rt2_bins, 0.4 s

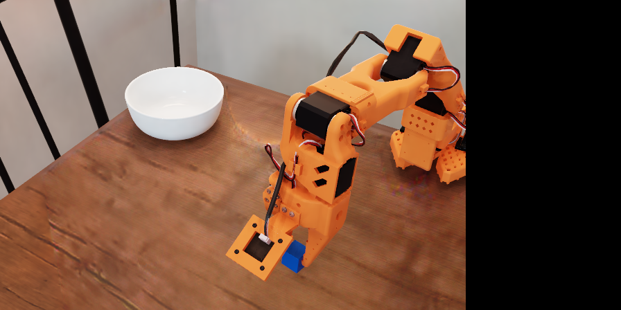R 64 259 61, 2 4 -100, -98 19 -1, 18. Camera -97 634 485, 41 -68 -61, -86 -52 0

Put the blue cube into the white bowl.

0 134 124 136 130 128 113 255
